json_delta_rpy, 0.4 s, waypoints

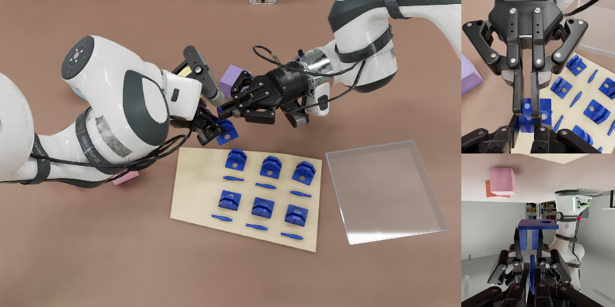R 446 80 205, -49 87 1, -87 -49 1, 8. L 439 100 156, 22 -46 -86, -90 -45 1, 19. Camera 2 13 876, 46 7 -88, 5 -100 -5

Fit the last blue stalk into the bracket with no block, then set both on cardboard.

{"right": {"position": {"x": -2.0, "y": -3.1, "z": -1.1}, "rotation": {"roll": -0.1, "pitch": -0.6, "yaw": 0.0}, "grip": 0.00}, "left": {"position": {"x": -7.3, "y": 0.3, "z": -0.2}, "rotation": {"roll": 0.6, "pitch": -0.4, "yaw": -0.9}, "grip": 0.00}}
